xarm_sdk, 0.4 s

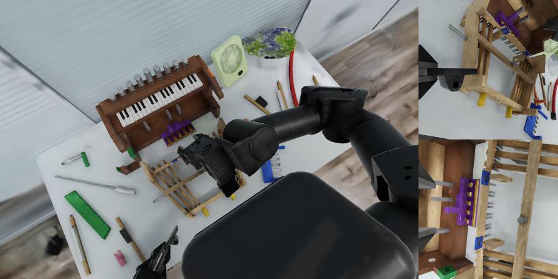R 363 -24 184, 59 9 -80, -15 99 1, 47. L 145 199 99, 51 -64 -58, -86 -45 -25, 9. Camera 163 28 848, 26 -16 -95, -52 -85 0
right.set_servo_cartesian([363.1, -24.2, 183.9, 179.5, 36.4, -171.8])
right.set_gripper_position(377)
left.set_servo_cartesian([145.3, 198.7, 99.0, -156.9, -51.2, -80.4])
left.set_gripper_position(73)

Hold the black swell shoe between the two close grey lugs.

right.set_servo_cartesian([311.1, -37.6, 202.9, 179.9, 39.9, -166.5])
right.set_gripper_position(388)
left.set_servo_cartesian([167.5, 176.9, 130.9, -137.0, -48.8, -108.3])
left.set_gripper_position(0)
